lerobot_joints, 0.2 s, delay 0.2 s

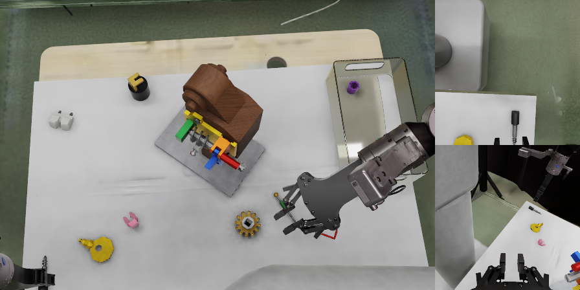R joints 88 56 -124 -105 47 -29 49, 227 -42 277, -42 80 -43, 84 52 16, 17. L joints 69 79 -25 -117 65 -47 -40, 154 390 101, -9 -3 -100, -11 99 -2, 34. Camera 112 64 964, 32 -1 -95, -3 -100 0
{"right_j1.pos": 87.5, "right_j2.pos": 56.5, "right_j3.pos": -123.6, "right_j4.pos": -105.2, "right_j5.pos": 46.8, "right_j6.pos": -28.5, "right_j7.pos": 48.9, "right_grip.pos": 24, "left_j1.pos": 68.5, "left_j2.pos": 78.6, "left_j3.pos": -25.5, "left_j4.pos": -117.3, "left_j5.pos": 64.6, "left_j6.pos": -47.2, "left_j7.pos": -39.5, "left_grip.pos": 48}

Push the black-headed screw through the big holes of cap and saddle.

{"right_j1.pos": 87.5, "right_j2.pos": 56.5, "right_j3.pos": -123.6, "right_j4.pos": -105.2, "right_j5.pos": 46.8, "right_j6.pos": -28.5, "right_j7.pos": 48.9, "right_grip.pos": 24, "left_j1.pos": 68.3, "left_j2.pos": 83.4, "left_j3.pos": -20.8, "left_j4.pos": -114.6, "left_j5.pos": 68.4, "left_j6.pos": -43.5, "left_j7.pos": -34.1, "left_grip.pos": 50}
